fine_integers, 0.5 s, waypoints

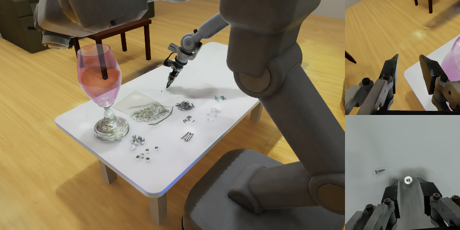R 553 -181 18, 38 14 -91, 35 -94 1, 27. L 556 385 417, 82 -31 -49, -48 -83 -29, 30. Camera -296 766 734, 53 -61 -59, -76 -65 -1
55315,-18087,1828,-29617,-5289,-6316,2746,55598,38476,41711,25375,-9221,15880,3012

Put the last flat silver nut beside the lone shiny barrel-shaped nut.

55399,-18062,850,-29590,-5264,-6330,892,55587,38474,41690,25371,-9207,15886,2966
